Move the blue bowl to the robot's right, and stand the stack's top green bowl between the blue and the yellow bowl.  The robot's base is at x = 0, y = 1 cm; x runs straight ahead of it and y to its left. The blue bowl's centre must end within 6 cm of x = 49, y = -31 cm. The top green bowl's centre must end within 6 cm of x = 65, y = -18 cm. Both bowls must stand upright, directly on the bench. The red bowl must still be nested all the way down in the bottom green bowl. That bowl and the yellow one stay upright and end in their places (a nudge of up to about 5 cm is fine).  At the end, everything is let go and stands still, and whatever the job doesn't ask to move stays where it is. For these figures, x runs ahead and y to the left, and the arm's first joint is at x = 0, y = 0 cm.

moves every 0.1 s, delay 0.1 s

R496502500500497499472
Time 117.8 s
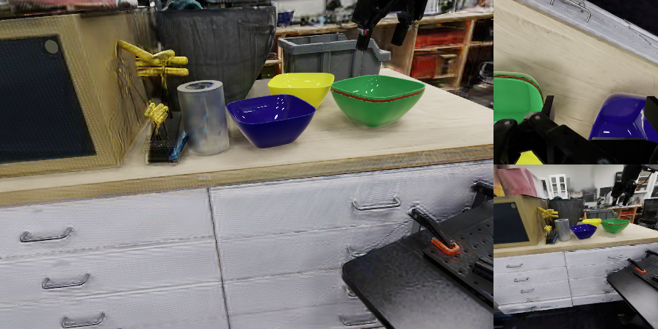C529 R561526402487598517412497452089e641440297

R492504501500493498472
R485507501500487496474
R478509503500481494484
R473510505501477493495
R469510508502475492500
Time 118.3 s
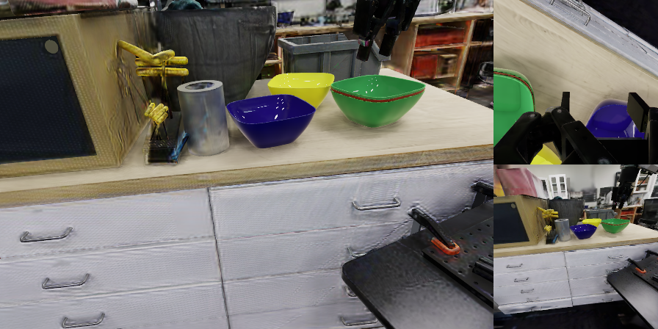C529 R557529400489598515420500440060e640437302

R468511509502475492500
R467511509502474492500
R467511509503474492500
R467511509503473492500
R467511509504473492500
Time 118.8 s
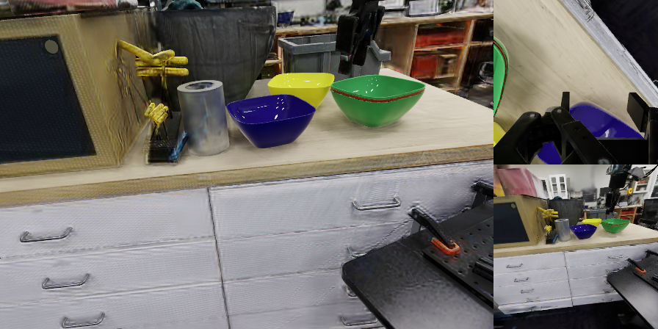C529 R547534401493599515442508419061e633433312

R467511509504473492500
R467511509505473493500
R467511508505473493500
R467511508505473494500
R466510508506473494500
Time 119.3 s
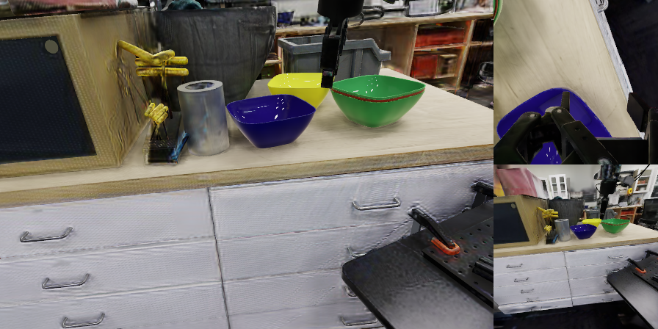C529 R537539402496598518471517406061e626430322

R466510508506473495500
R466510508507473495500
R466512508507473495500
R466513508507473496500
R468516509506475496500
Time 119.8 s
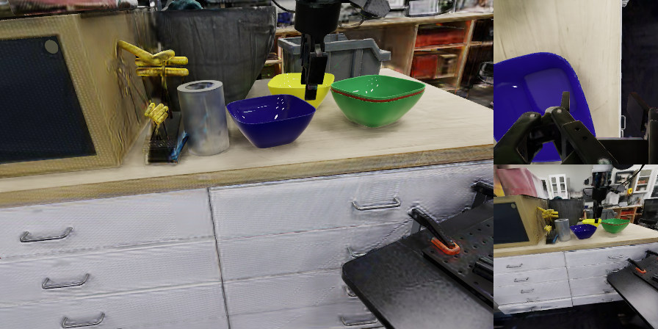C529 R527544403495597525504525403061e619429329

R470517510506478497500
R477513509504484498500
R481513509503488499500
R485512509503491499500
R487511509503493500500
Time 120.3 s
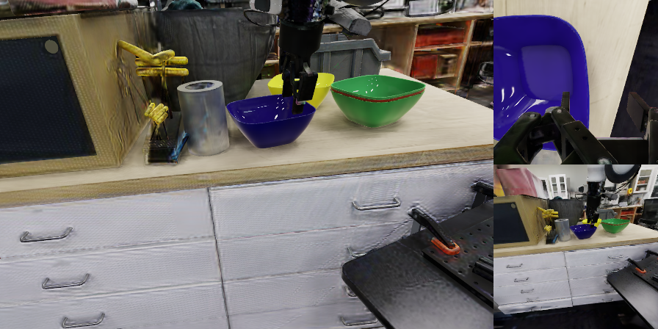C529 R520551405493596528522529407061e612429335

R489510509502494500500
R491508510502496500500
R492505510502497500500
R493504510502498500500
R494504510
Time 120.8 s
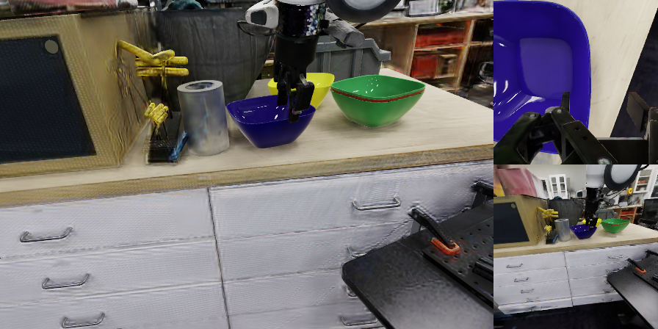C529 R518555406492596528527529408061e609430338

R494505510
R494504509
R495502508
R495500508
R495498507
